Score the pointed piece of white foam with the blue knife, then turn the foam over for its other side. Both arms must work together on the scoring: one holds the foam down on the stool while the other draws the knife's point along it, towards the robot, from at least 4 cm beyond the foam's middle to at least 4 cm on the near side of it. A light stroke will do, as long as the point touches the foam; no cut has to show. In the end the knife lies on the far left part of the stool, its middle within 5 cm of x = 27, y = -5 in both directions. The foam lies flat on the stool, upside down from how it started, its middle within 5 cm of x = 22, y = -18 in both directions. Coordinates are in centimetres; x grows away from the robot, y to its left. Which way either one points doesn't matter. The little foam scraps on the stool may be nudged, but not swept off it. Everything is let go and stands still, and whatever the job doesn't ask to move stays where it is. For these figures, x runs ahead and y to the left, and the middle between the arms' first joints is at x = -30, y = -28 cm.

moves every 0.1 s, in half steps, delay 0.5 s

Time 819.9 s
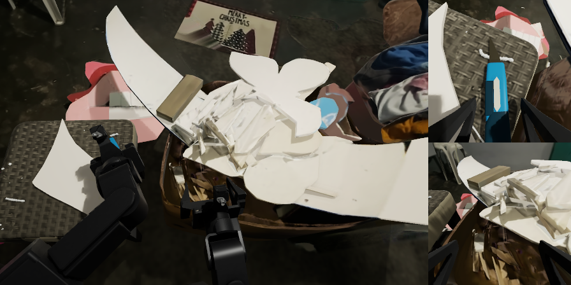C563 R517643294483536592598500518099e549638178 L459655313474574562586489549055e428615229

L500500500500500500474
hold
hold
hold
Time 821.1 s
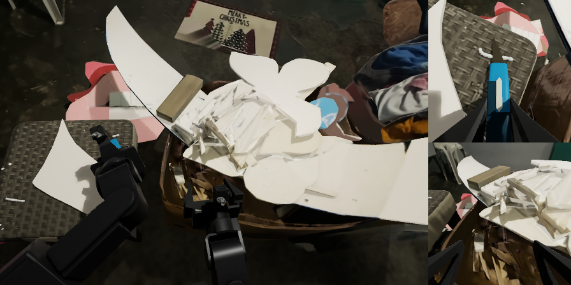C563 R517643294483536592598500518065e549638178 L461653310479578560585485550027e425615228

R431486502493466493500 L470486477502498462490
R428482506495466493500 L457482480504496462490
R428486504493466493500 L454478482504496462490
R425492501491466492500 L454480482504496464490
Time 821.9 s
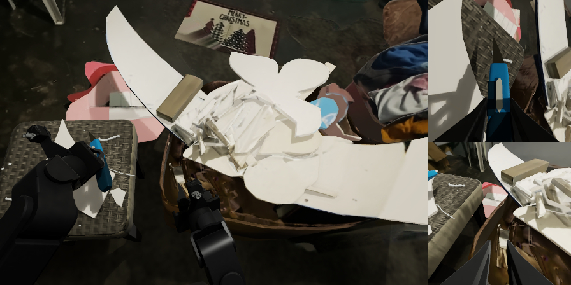C563 R498643292459547578588499547019e552637187 L450641304520577561565444550027e410623215

R434504505491468490500 L452484482504494466490
R432508507491468492500 L453488480502494466490
R432512509493470493500 L457486480502496466490
R454510508497482495500 L465490490503496482490
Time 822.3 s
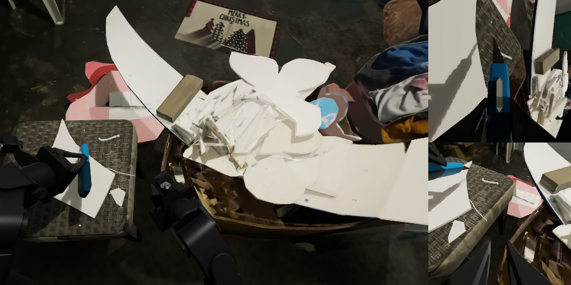C563 R483642291444555562574500567019e552636199 L444639300540569561547428551027e407628205

R454514508497486495500 L468496495503496484490
R441518502497482495500 L475496494501498480490
R434514505496482497500 L469506493499496480490
R458504507498490500500 L483510495498498487490
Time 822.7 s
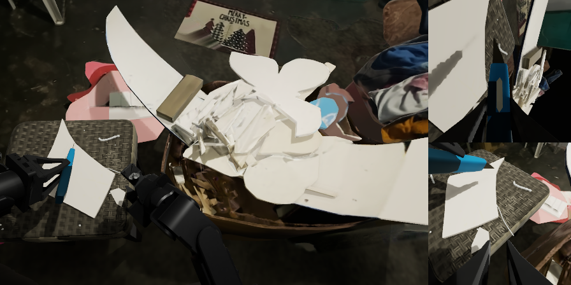C563 R471643291436561547559500581019e550634210 L438637296554557561528419551027e406631197

R473508505498492498500 L486514498497498491490
R471510503500492498500 L490512500498500489490
R464506506500492500500 L487514502498498489490
R469502505500492498500 L490516500497498491490
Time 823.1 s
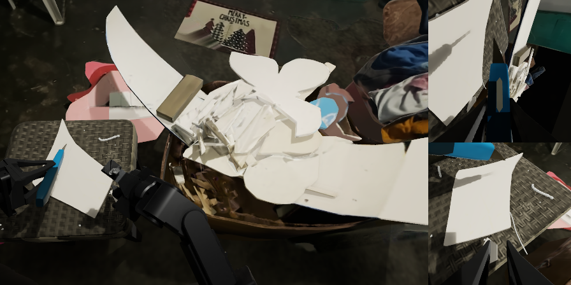C563 R461647292433565536547500588019e547632218 L433635294562546563513414549027e406633193

R475502504500494498500 L492512499497500491490
R477500504500494500500 L496510501499500492490
R477500502500494500500 L496508501499500494490
R477500504500494500500 L496510499497500493490
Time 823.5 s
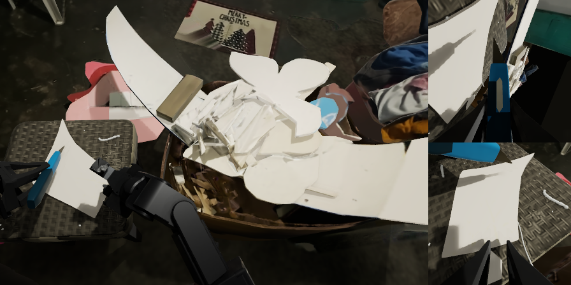C563 R457650292432566533544501590019e544630222 L431636294564543563508414550027e406634191

R477498504502494500500 L498510500499500494490
R481496503 L498508502
R487494502 L502506500
R490492500 L504502501
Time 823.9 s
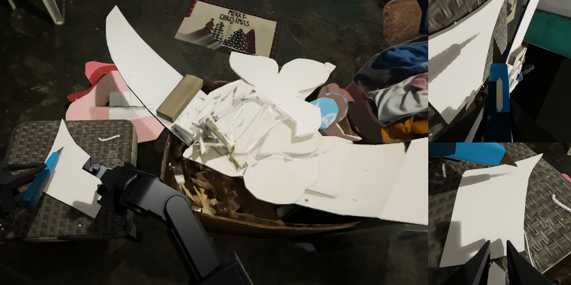C563 R454652293432567529540501591019e541629225 L429638294567539564503414550027e407634191

R489492502
R490492500
R490492500
R492492501
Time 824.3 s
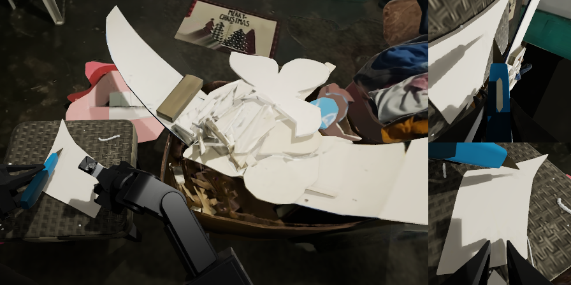C563 R452653293431567528539501592019e540629226 L428639294567538564501414551027e407634190

R496494501
R498496502
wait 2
R500508500 L502508502
R500516500 L504518503
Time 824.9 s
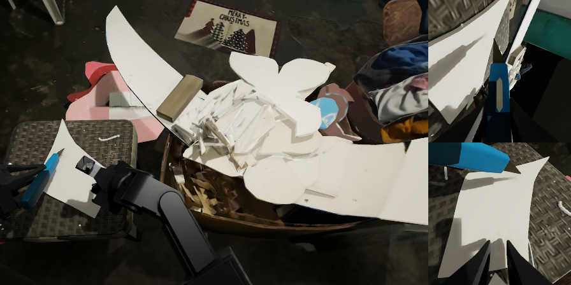C563 R451652293431567528538500592019e540629227 L428639294568538563500414551027e407634190

R500526498 L502524500
R502530498 L501524496
R503530496 L499522496
R505532497 L498520498
R505526495 L501520496
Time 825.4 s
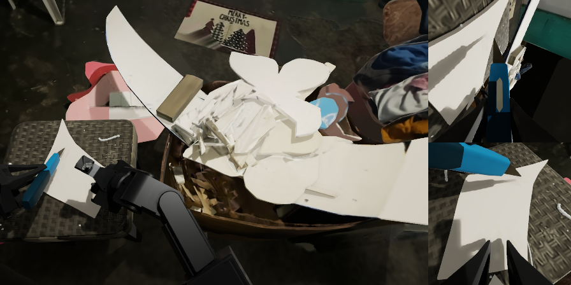C563 R450652293431566529538499593019e540628227 L429640294568537563500413550027e407634190

R505526493495500495500 L501520492
R507524493495500495500 L505518485
R507524493495500495500 L508518479
R507524493495502495500 L512518464
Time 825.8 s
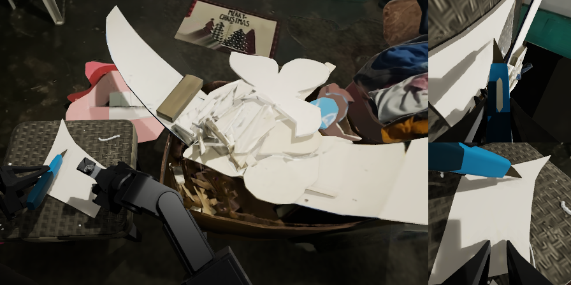C563 R450655294430565529538499593019e540628227 L429642294568537564501413549027e408634190

R507524493494502497500 L516518454
R507522493 L519518450
R507522493494500497500 L518516452
R507522493494500497500 L518516452
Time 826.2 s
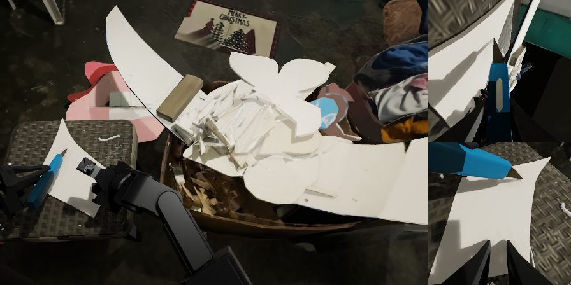C563 R450655294430565529537499593019e540628227 L429643294568536564500413549027e408635188

R507522495494502497500 L516516452
R507522495494502497500 L516516452
R507522493 L518516452
R507522493 L518516452
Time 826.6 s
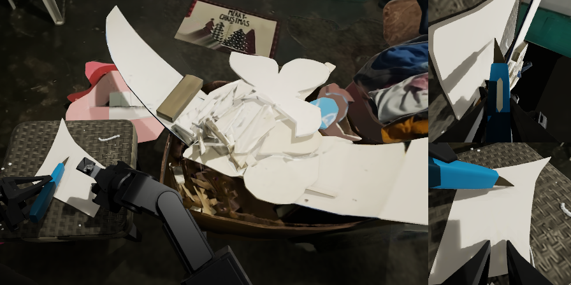C563 R450655294430565529538499593019e539628227 L432643287568536564500413549027e410637182

R507522493494500497500 L518516452
R507522493 L516516452
R507522495494502497500 L517516450
R507522495494502497500 L512516466
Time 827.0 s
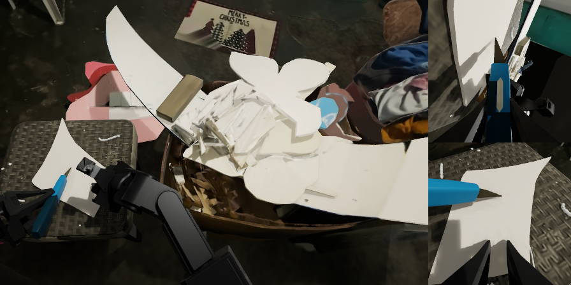C563 R450655294430565529537499593019e539628227 L435643281568535564500413549027e412638176

R507522493 L511516469
R507522493 L511516469
R507522493 L514516464
R507522493 L511516473
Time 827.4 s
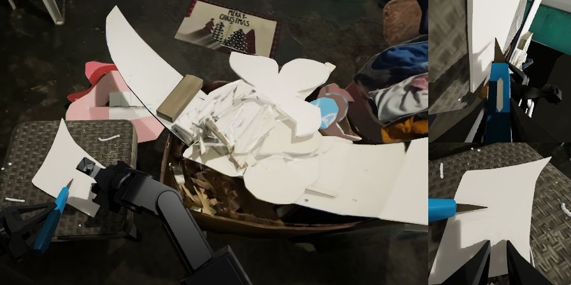C563 R449655294430565529537499593019e539628227 L438643274568535564499412548027e415639170

R507522493 L508516479494500501490
R507522493 L508516477
R507522493 L511516473
R507522493 L511516473
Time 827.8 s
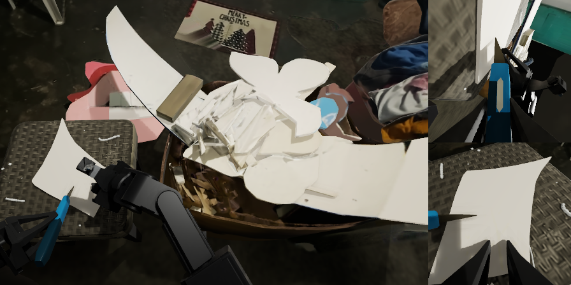C563 R449655294430565529537499593019e539628227 L439643269568535565499412548027e417640165

R507522493 L511516473
R507522493 L508518477e492498478
R507522493 L507516483e491498484
R507522493 L506516487493504503490
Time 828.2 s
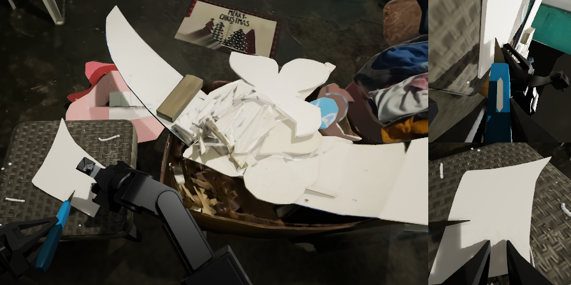C563 R449655294430565529537499593019e539628227 L440643266568535565499413549027e418640162

R507522493 L504516489495504503490
R507522493 L502516488495502503490
R507522493 L502518488495502503490
R507522493 L502516490
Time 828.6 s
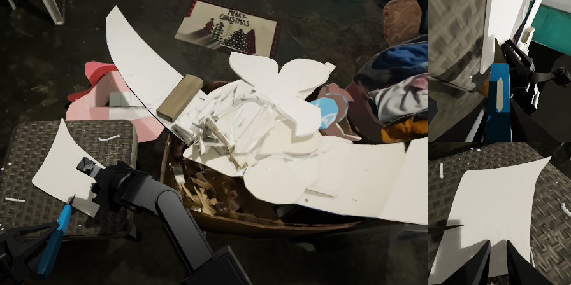C563 R449655294430565529537499593019e539628227 L441643265567534565498413548027e418640160

R507522493 L502516490
R507522493 L501514492
R507522493 L501514492
R507522493 L501514492
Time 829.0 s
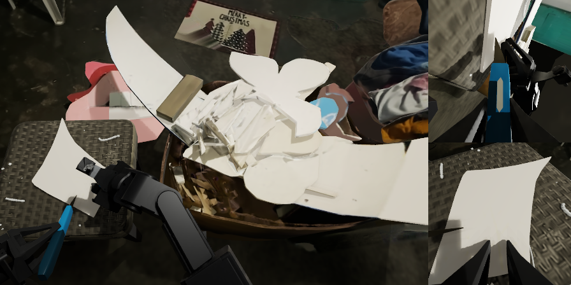C563 R449655294430565529537499593019e539628227 L442643264568535565498413549027e418640160

R507522493 L501514492
R507522493 L501514492
R507522493 L501514492
R507522493 L501514492
R507522493 L501514492
R507522493 L501514492
R507516493 L497484491496504510490
R507512493 L495454493499506520490
R507512493 L492458501503504517490
R507512493 L487436516511506518490
R507512493 L488412524514508525490
R507512493 L485402530520510526490
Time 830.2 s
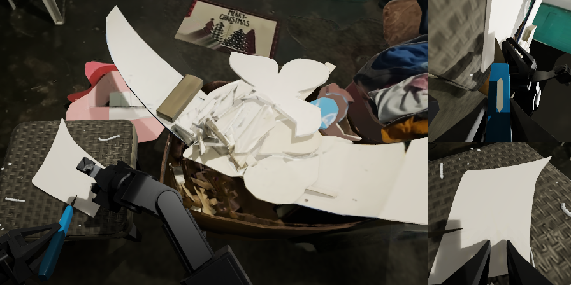C563 R449655294430565529537499593019e539628227 L442643264568536564500413549027e417639160

R506512487 L481422541524512528490
R503512480 L476456547519514534490
R501512470 L466472557516514537490
R499512459 L459482564514512537490
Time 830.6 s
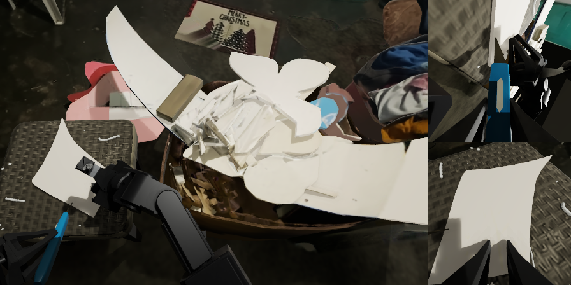C563 R449655294430566529538499593019e539628228 L440639261563551558515418556027e408637164

R496512453 L461490562512514537490
R494512452 L461494562512514539490
R494512452 L459492564512512537490
R494512452 L461492564512512537490
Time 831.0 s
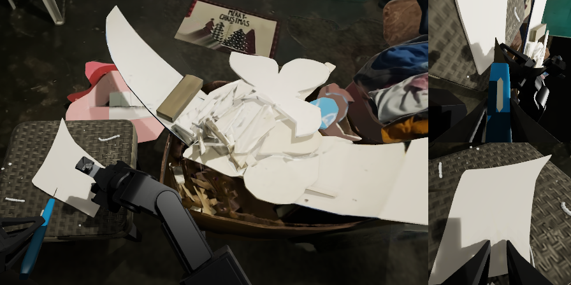C563 R450655294431566529539499592019e539629227 L435632268556559558538420546027e395633175

R496512451 L459492564512512539490
R498512451 L461492564510514536490
R504512452 L461492564512514537490
R506512452 L459494564512512537490
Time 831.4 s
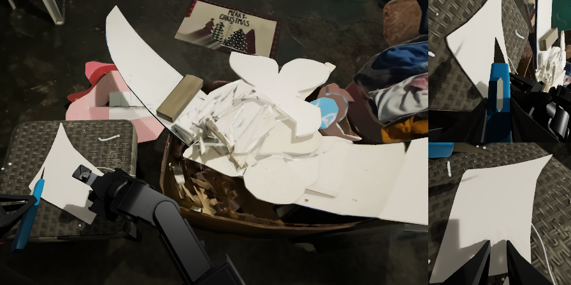C563 R449655289431566529539500592019e539631223 L427635278544570556562431538027e384625185

R510512453 L459496562510512536490
R512512453 L458494566510512536490
R511510457 L461490562508510534490
R512510464 L466488555509508528490
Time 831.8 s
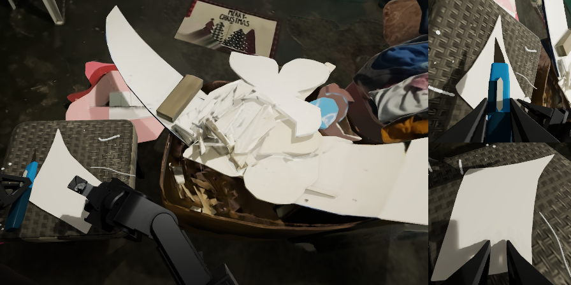C563 R448655283431566529539500592019e540633218 L419638288528577557581449528027e377617194

R513510470 L476484547508508522490
R514510478 L487482530506506511490
R513510484 L489476531507506509490
R514510488 L491476531508506512490
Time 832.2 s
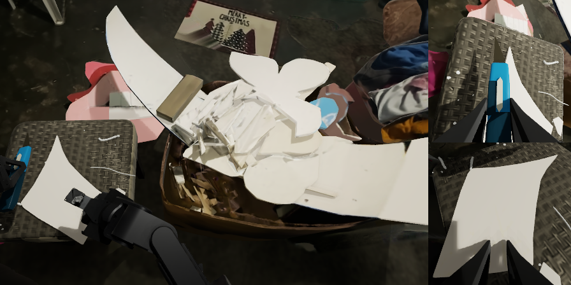C563 R448655277430566528538501592019e540634214 L412641297514580558593468521027e374612201

R514510490 L488474534508504512490
R514510490 L493474531509504510490
R514510490 L493474529509506510490
R512510492 L497474528507506507490
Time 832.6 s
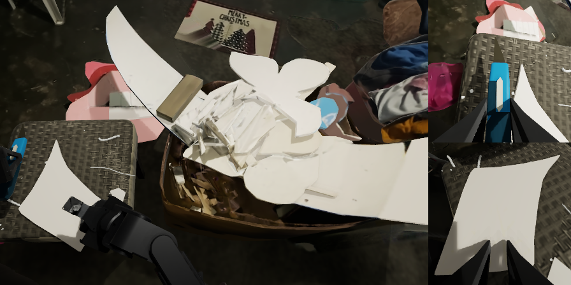C563 R448655274430566528538501593019e541635211 L408643302506581559597481517027e373608205

R509510495 L495472530507504507490
R507510497 L495470530509504506490
R507510497 L502470525508504503490
R507510497 L505472517506504501490
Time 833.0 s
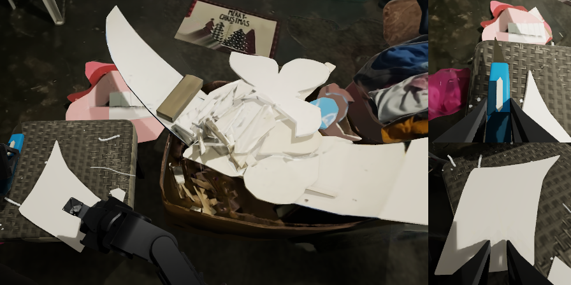C563 R449655274430566528538501593019e541635211 L405644305501580560598488514027e373606207

R507510497 L507470517506504499490
R505510497 L507468519506502499490
R504510499 L505468519506502499490
R504510499 L507468519506504499490
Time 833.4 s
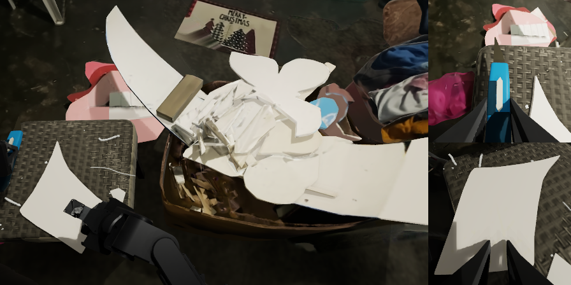C563 R449655273430565528538500593019e542635210 L403645307497579561599493513027e372605209

R504510499 L508474514506502499490
R504510499 L505486507
R504510499 L506494503
R504510499 L506494501
R504510499 L504494501
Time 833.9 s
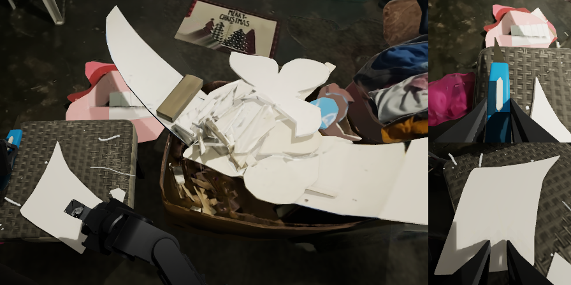C563 R449655273430565528538500593019e542635210 L403643308498579562599494512027e372605209

R504508499 L504494501
R504508499 L502496500
R504510499
R504510499
R504482499 L498520502
R504458499 L495538503
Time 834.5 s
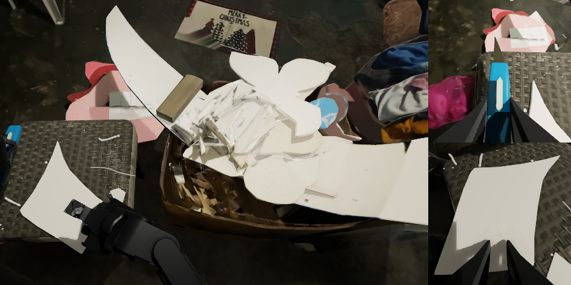C563 R449655273430565528538500593019e542635210 L403642309498578562599494512027e372604210

R500450502 L492546499
R492438509507500507500 L495554493492498499490
R487428514509500510500 L499546496
R487424518509502510500 L496540497
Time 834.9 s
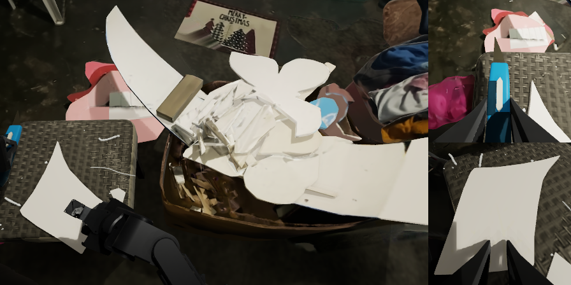C563 R450655273431566528538500593019e542635210 L404641309498577563599494511027e372604210

R486428520508502512500 L497538495
R482430519508500512500 L497536495
R482434519509500510500 L499532496
R480434523510500512500 L501526496
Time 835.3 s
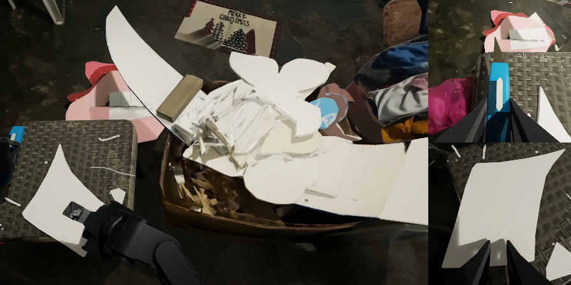C563 R452653270434571525537502593019e542635210 L403646310498577564599494510027e373606209

R480438525512500512500 L501528494
R482444523510500512500 L501530494
R482448521510500510500 L501534492
R482448521510500510500 L501530492
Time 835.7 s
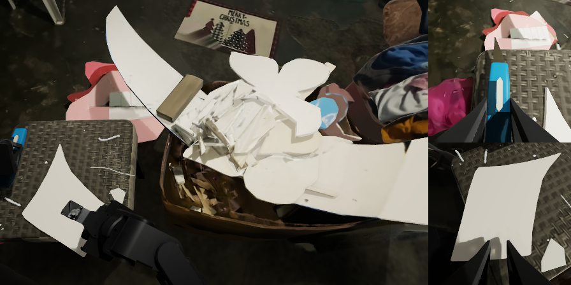C563 R453650270435572524538503593019e543635210 L402649311498577564599494511027e374606209

R482448521508500512500 L501522494
R485458518507500509500 L501518494
R488476508503500505500 L503516496
R492490499 L503516496
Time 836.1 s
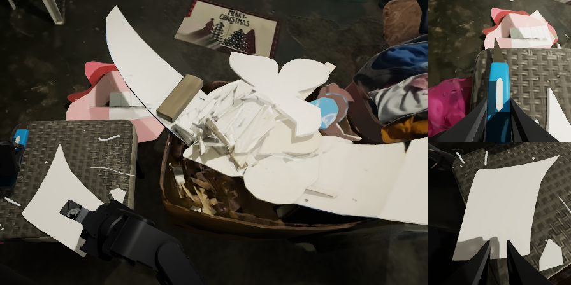C563 R453649270435571525537502593019e542635211 L402652311498577564599494511027e375607209

R496494499 L503516496
L501512496
L499508496
L500504498
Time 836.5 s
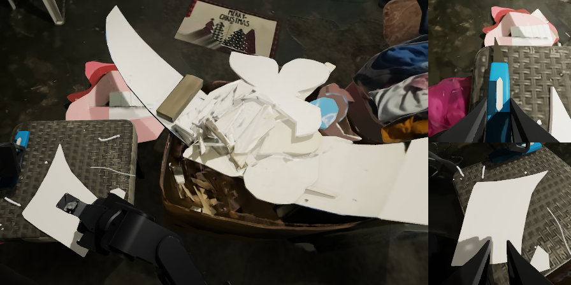C563 R451643273432568527538501593019e542635212 L402653310498577564599494511027e375607209

hold
hold
R524496504502504502500 L500502500500500500519
R547492508502508502500 L500500500500500500519
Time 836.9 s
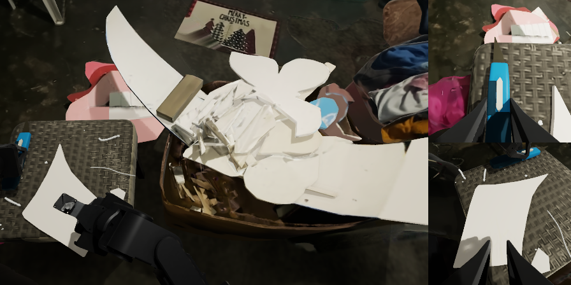C563 R451642272431567527538500593019e541635212 L402654310498578563599494511027e375608209

R571490512502510502500 L501484496503498496517
R590504509500512500500 L501466492503496494500
R578512505498512500500 L503458492505498495500
R573508502498510500500 L508444487510500491500
R575500503500510502500 L502436478510496490500
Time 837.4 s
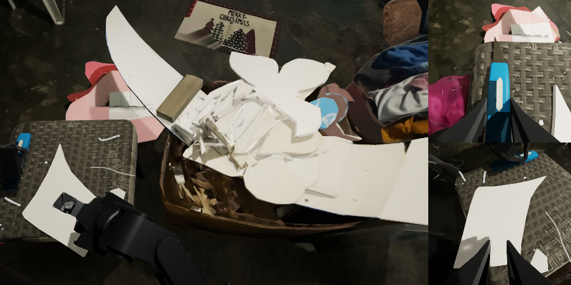C563 R451640273430566529538500592019e542635212 L402654310498578563599494511035e375608209

R574502507500510500500 L500442478510496491500
R576506505498510500500 L515458470513494484500
R576502505500510500500 L523474459516490478500
R575506503500510498500 L522490455513492482500
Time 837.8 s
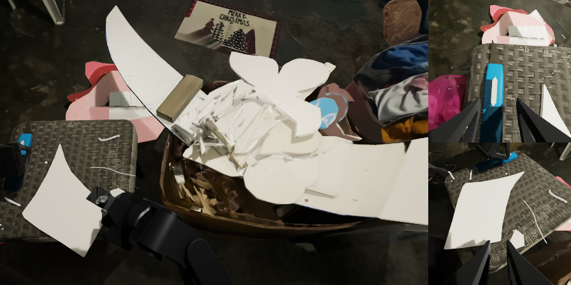C563 R465637276431563534545501589019e551634208 L405649309501577564598488513044e375609207

R545512498498506498500 L533490451514492478500
R517514493 L537480448519490473500
R510512491 L535484459513496482500
R510512491 L540490456511494482500
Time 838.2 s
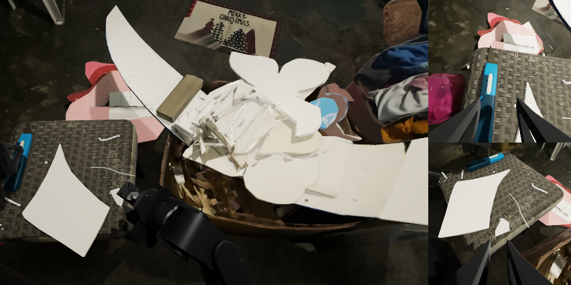C563 R476635279431561539550501587019e557633206 L406642304504573569596478518044e374611202

R510512491 L536478455519488475500
R509512493 L536486457514494478500
R507506497 L537496451512494480500
R504502499 L532480455520488475500
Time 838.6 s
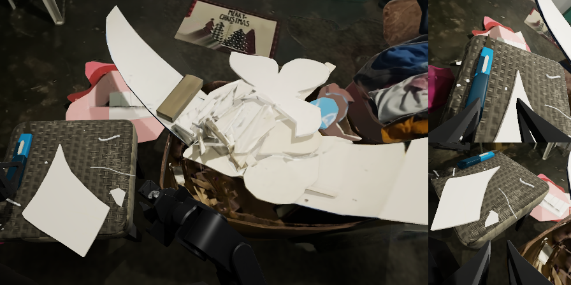C563 R482634280433561542553500585019e562632203 L410643294509566575590462522044e376619190

L529484460514492480500
L534496453509494481500
L530478454518488477500
L529484458514492480500
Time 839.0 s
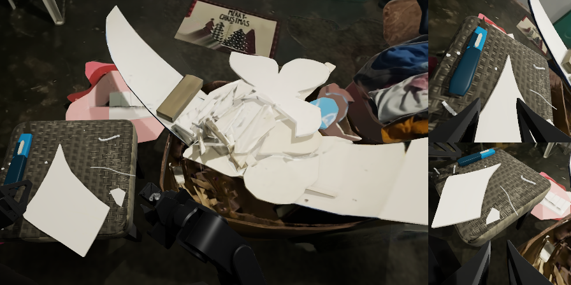C563 R483636279433561542553501585019e563632202 L417643285512557581581447525044e383626177

L535496451510492479500
L528480454518488477500
L527488458512492480500e536506441
L528498452509492481500
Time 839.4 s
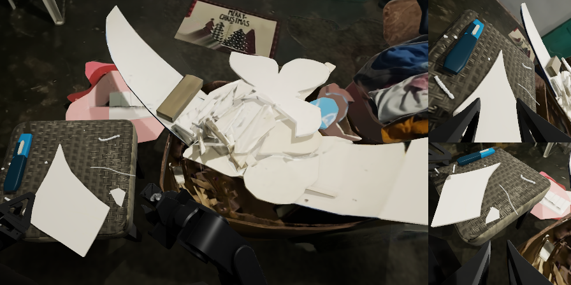C563 R483636279433562542553501585019e563632202 L422641277514545588569432524044e391631165

L528480456520488479500
L526494456509492481500
L528504452508492479500
L528484456519486475500
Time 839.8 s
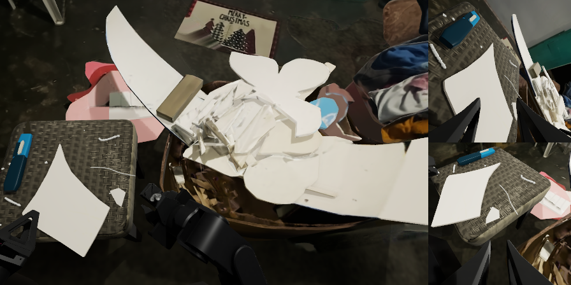C563 R483636279433562542553501585019e563632202 L429641268515538591558422523044e400634153

L536510441515484470500
L540522442514486468500
L536546457511486471500
L539560464511488473500
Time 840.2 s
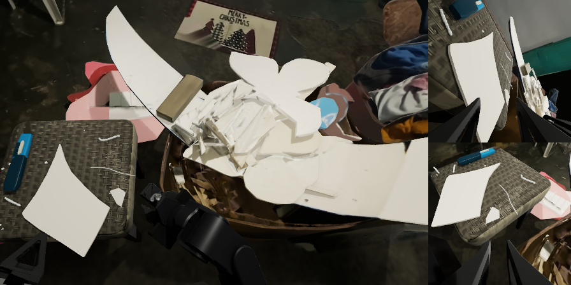C563 R483636279433562542553501585019e563632202 L434641260513528595545413519044e409634140

L533560473501494482500
L537566484501494482500
L536556494512490476500
L537560498503496482500
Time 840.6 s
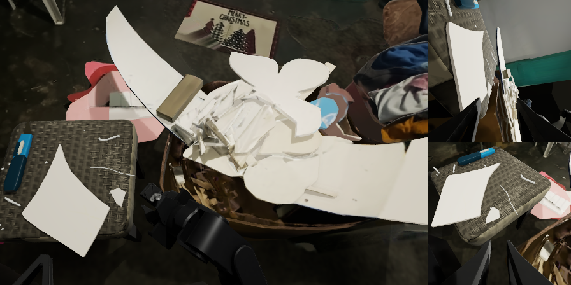C563 R483636279433562542553501585019e563632202 L441640250505507600521402506044e420631128

L527544521497500493500e494518537
L514514537e482520548
L519502546506504501500
L506504534
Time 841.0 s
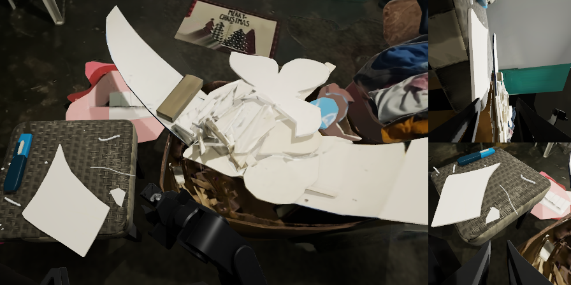C563 R483636279433562542553501585019e563632202 L446649246498498600504400499044e426631126

L506508523
L504500523e479508527
L504496523e477508529
L508494522502506502500
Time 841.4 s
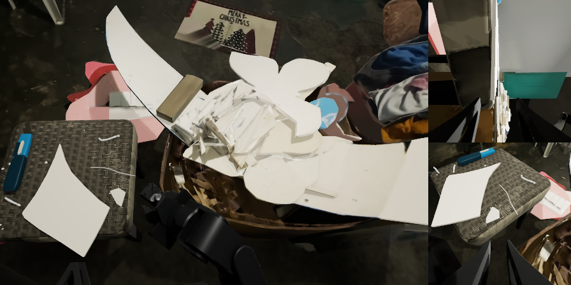C563 R483636279433562542553501585019e563632202 L450655250496500600500400500044e428634131

L501500516
L503500517
L504498515
L502496511e481504517
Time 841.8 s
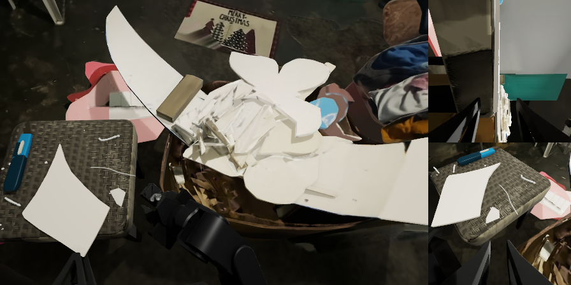C563 R483636279433562542553501585019e563632202 L450656254495500600499400500044e427635136

L503498507e482502511
L503496505502504502500
L501498504
L501498504
